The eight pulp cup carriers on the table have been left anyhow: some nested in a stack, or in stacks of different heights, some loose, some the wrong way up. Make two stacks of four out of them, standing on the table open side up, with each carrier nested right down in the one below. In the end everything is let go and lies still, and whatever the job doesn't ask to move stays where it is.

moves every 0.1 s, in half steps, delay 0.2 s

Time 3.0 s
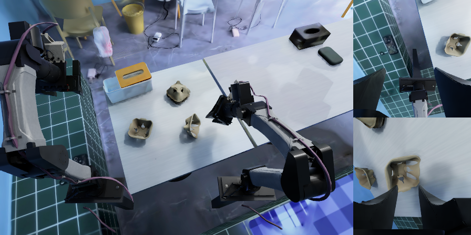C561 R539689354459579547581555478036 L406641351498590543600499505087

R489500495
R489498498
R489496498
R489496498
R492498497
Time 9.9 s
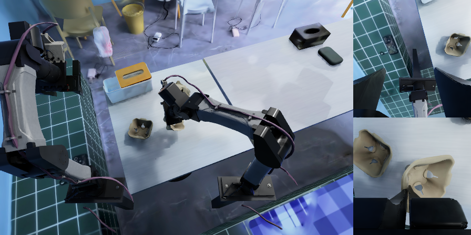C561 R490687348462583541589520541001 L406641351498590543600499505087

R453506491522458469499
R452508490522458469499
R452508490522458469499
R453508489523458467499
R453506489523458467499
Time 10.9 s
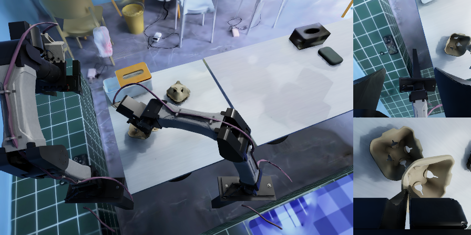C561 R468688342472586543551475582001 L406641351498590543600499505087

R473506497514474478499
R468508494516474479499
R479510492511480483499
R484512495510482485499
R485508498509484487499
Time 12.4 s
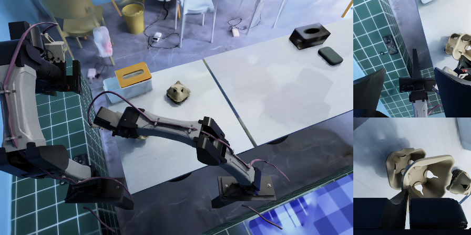C561 R457688340476585547520456588001 L406641351498590543600499505087

R498512496
R500508496
hold
hold
hold
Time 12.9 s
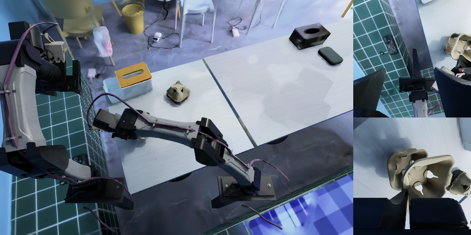C561 R457689340478585548518456588001 L406641351498590543600499505087

R502522501501500498499
R501540498504498498499
R504554498503498495499
R510542495502498494499
R507532497502500497499
R507530500
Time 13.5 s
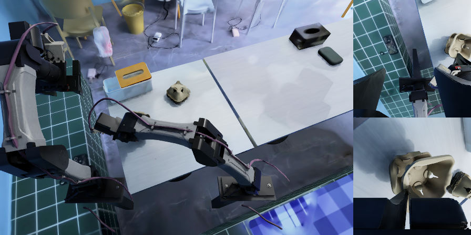C561 R456695340478584549517454587001 L406641351498590543600499505087

R507530500502500497499
R507530497
R507528497503500495499
R507530497
R507532497
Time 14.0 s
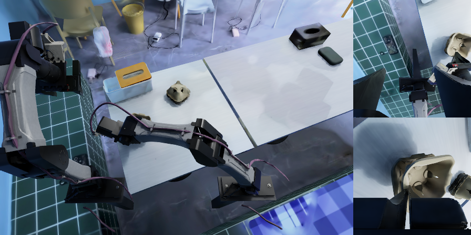C561 R456698340478583550517452586001 L406641351498590543600499505087

R508534498
R508530498
R508522498
R507518497
R507516497
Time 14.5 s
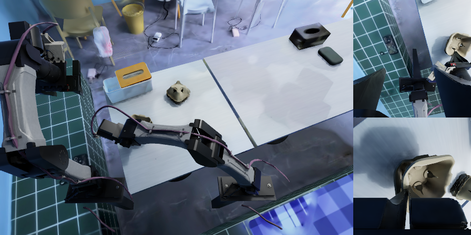C561 R456701340479583551517451586001 L406641351498590543600499505087

R507516497
R507516497
R506514499
R503508499
R500504500
hold
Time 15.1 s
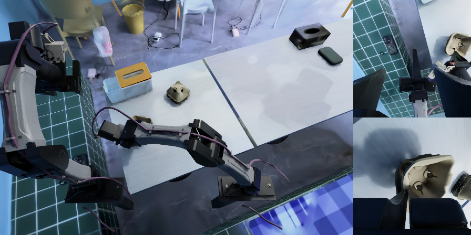C561 R457703339480583551516451586001 L406641351498590543600499505087

hold
hold
hold
hold
R500498500500500500515
R500498500500500500515
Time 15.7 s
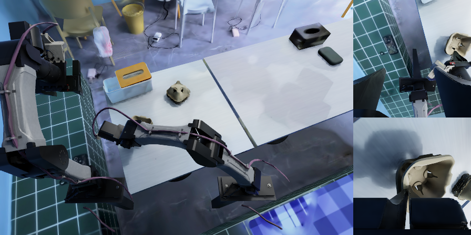C561 R457703339480584551516451586001 L406641351498590543600499505087

R500498500500500500512
hold
hold
hold
R504478486
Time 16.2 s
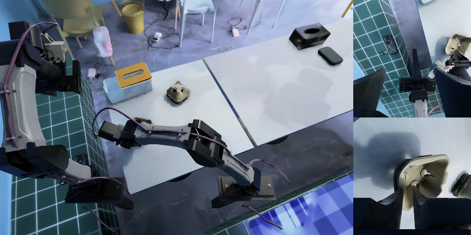C561 R457703340480583551516451586015 L406641351498590543600499505087

R510458473
R511426469499500502513
R507394471500502507513
R507382507499508521523
R513382539498514532516
R519396548497514531509
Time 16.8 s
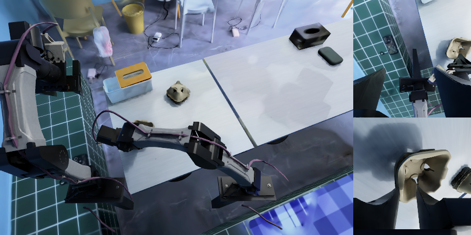C561 R461699334487586550510451587034 L406641351498590543600499505087

R535422565494518527510
R543450570491518525510
R549466572488518523506
R535466549488512519500
R534458548489510521510
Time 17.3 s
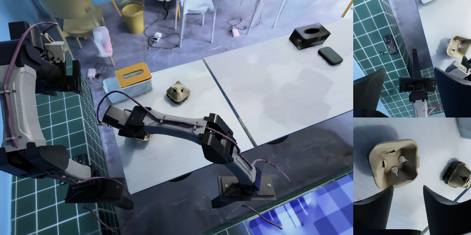C561 R467690347481585550526455586053 L406641351498590543600499505087

R535454553491510525510
R541452562490512527507
R534454550493510522500
R534456550493510522511
R535460553490508522510
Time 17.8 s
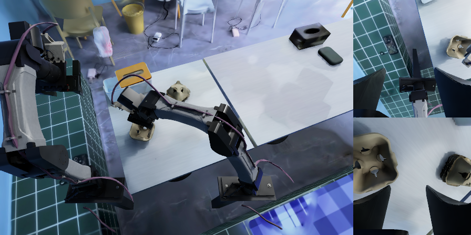C561 R475689360480586547539463584063 L406641351498590543600499505087

R539458561489510524506
R533456549493508522500
R529450552497508524510
R527446555494508527510
R531444563493510529506
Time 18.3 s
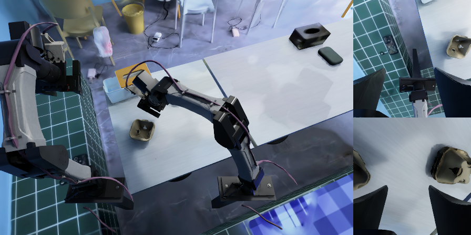C561 R483690370479587544548470583075 L406641351498590543600499505087

R525444554498508525500
R524446556498508525500
R524452558495508526500
R527450569494510527500
R525464557496508521500
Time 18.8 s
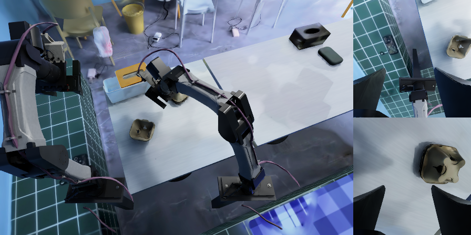C561 R489686381473587542557480579082 L406641351498590543600499505087

R527484555493508519500
R526496552488508519500
R522494555488508519500
R528490553491510518500
R520494543494508517500
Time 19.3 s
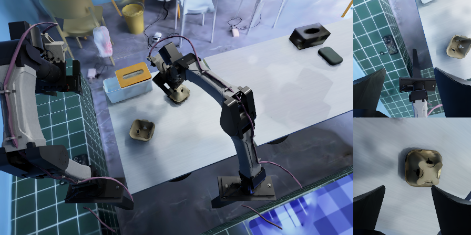C561 R496683392469586541565487575082 L406641351498590543600499505087

R509502530495504516500
R505506522495504516500
R503506521496504514500
R504504519497504512500
R505506518495504511500
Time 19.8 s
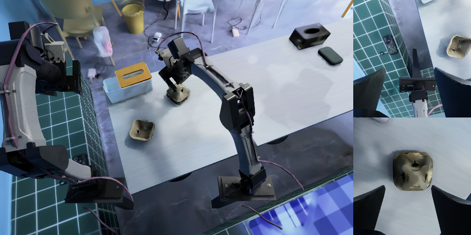C561 R501686400467585540569493572082 L406641351498590543600499505087

R505506518495504511500
R507506519498504511500
R506500520500504512500
R506496513498502511500
R506500506495502508500
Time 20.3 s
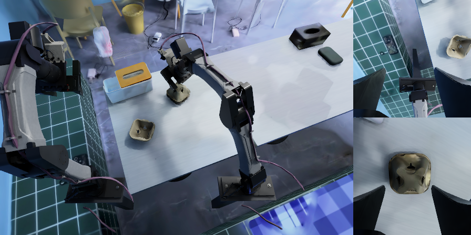C561 R502688403465585540571495571082 L406641351498590543600499505087

R502500504496502507500
R502498504497502508500
R502496504497500508500
R501494503497500508500
R502496504498502506500
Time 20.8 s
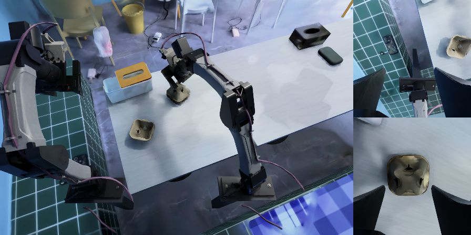C561 R502689403465585540571496570082 L406641351498590543600499505087

R501496503
R499496502
hold
hold
hold
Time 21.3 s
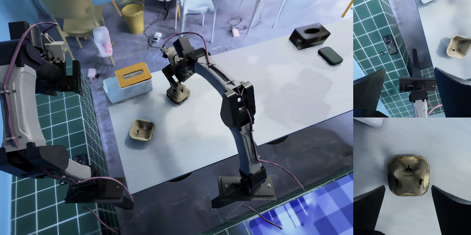C561 R502689404463584539572499570082 L406641351498590543600499505087

hold
R503516499501500503500
R503530499501500506500
R509534494498500506500
R506510494498500506500
R500492496503500507500
R496484500506500506500
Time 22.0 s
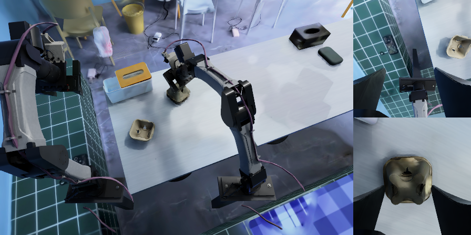C561 R503698403462584537572502570082 L406641351498590543600499505087

R498488496
R497484498
R497484498
R498488496
R497484498
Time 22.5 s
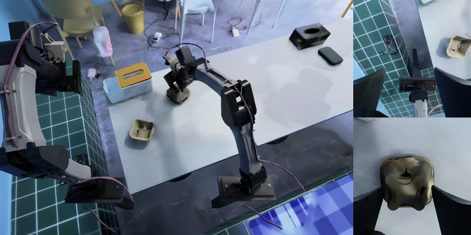C561 R503702404461584538572503569082 L406641351498590543600499505087

R497478501
R497474501
R497476498
R497474498
R498474499
R498474499
R498474499
R497476501
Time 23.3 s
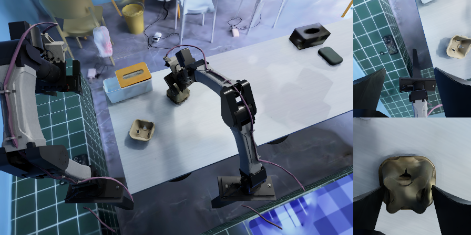C561 R503703403460584538572503569082 L406641351498590543600499505087

R497482501
R497492501
hold
hold
hold
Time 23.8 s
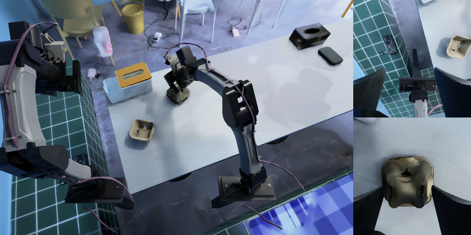C561 R503699404459582540572502569082 L406641351498590543600499505087

R500502500500500500467
R500502500500500500467
R500502500498500499481
R500502500498500499485
R500502500500500500485
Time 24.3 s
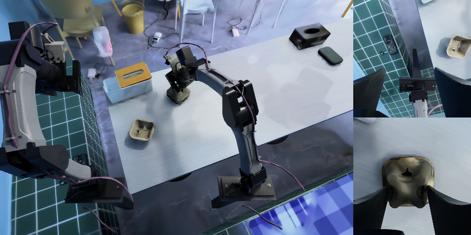C561 R503699404459582540572502569066 L406641351498590543600499505087

R499500502500500500485
R498488503 L524508499510510495493
R496476507 L548516500522520488493
R492450512 L571518493528528482489
R493434515 L585510486533534478492
R494430506498504511490 L590510486534536477488
R494436494493508519490 L589516488534538477492
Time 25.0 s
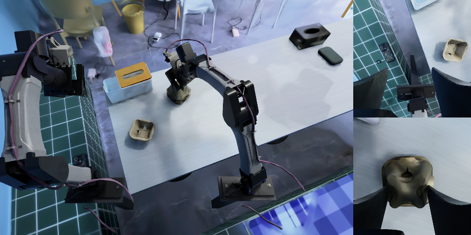C561 R503693403460583539572503569066 L412645352505585553600495498076

R495452478488512530490 L590518489531538477489
R498448473486516541490 L590518486531538477493
R503450466483518546490 L590516486530538476489
R503460459479518548490 L589518483530538476492
R500476455474518548490 L589518483530538476490
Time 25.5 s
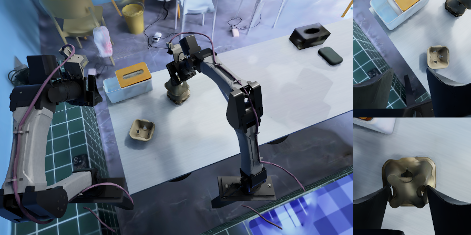C561 R502683401451578538575515565066 L427649352527568568596487475058

R499486450471516545490 L590520482528538475494
R499484450471516545490 L588520481528536475500
R499480450473516547490 L588520478526536474500
R501476451472518548490 L586522477523536475500
R502476449472518548490 L584524476522536476500
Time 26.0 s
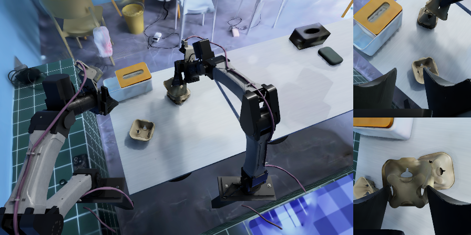C561 R502678394434565538573543553066 L443653352551544574585486450047

R502480449470516547490 L583526475521536478500
R503482447468516546490 L580528475521536478500
R503484450466516545490 L580528475523536479500
R505484451466516545490 L580530475520536480500
R507484452466516545490 L582536476517536480500
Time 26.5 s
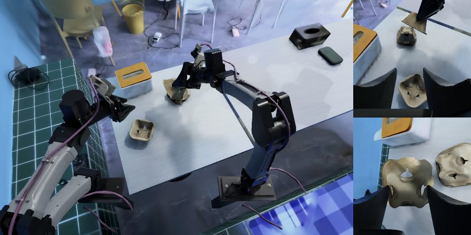C561 R502673387421546541561569539066 L459656351571518568570491429047

R507486452465516547490 L580540480516534482500
R507490455466516542490 L583542489509530487500
R508494458465514539490 L583540496504524490500
R507496467469512530490 L568528501503518492500
R506494468470512533490 L536522499498508496500
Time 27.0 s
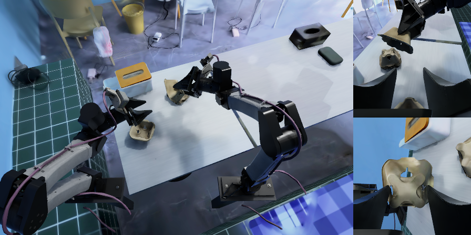C561 R502668378415525546538589523066 L478660350587494549549500413047

R505490465472514537490 L512516500
R503492462469516542490
R501496465467518541490
R500504478470514528490
R491506487474512519490
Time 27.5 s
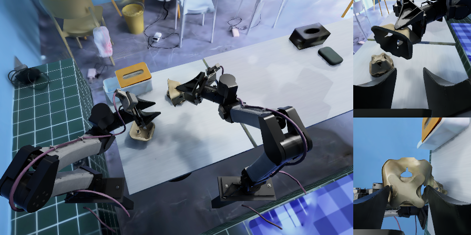C561 R503664372414510549518597513066 L482662350589493546546500411047

R487502494483512515490
R483502494488510511490
R486508496489510510490
R488510497490510508490
R487512499490510508490
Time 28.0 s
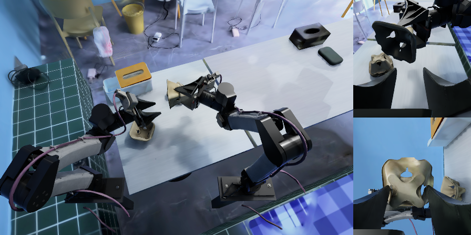C561 R501663368415504552506600502066 L483663350588493546546499411047

R488516500490510505490
R493520503491508504490
R498524503493508500490
R500524504494506498490
R500528504492506497490
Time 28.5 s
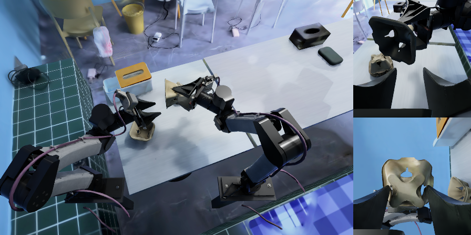C561 R498661367416500554500600500066 L483663350588493546546499411047

R500526504492504497490
R498526503494504498490
R498524503495504497490
R499520502495502497490
R501512503
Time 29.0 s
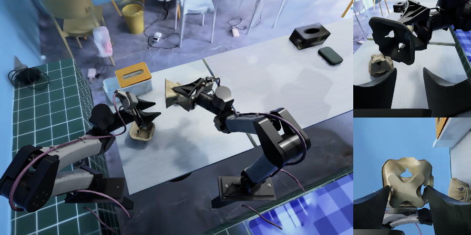C561 R498662367417501556500600499066 L483663350588493546546499411047

R501508503
R500506500
hold
hold
hold
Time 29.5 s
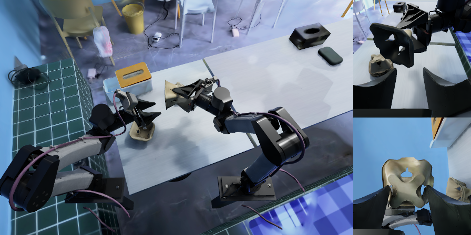C561 R498664368417502556501600497066 L483663350588493546546499411047

L516498508
L534498517499500497500
L540494526500498496492
L538480534503496495492
L532470535506496494500
L520468527506496494500
